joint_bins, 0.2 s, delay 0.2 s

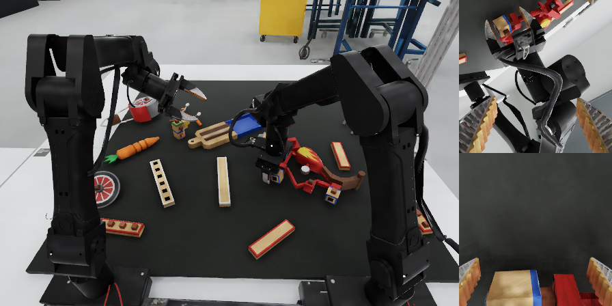R joints 31 119 81 -49 4 -32, 346 -106 32, 8 -4 -100, 87 -48 9, 77. L joints -3 121 107 -78 63 -50, 398 120 217, -6 -89 -45, 78 -33 53, 59. Camera -195 -3 566, 75 4 -66, 4 -100 -1

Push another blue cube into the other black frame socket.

128 128 128 128 128 128 218 128 128 128 128 128 128 166
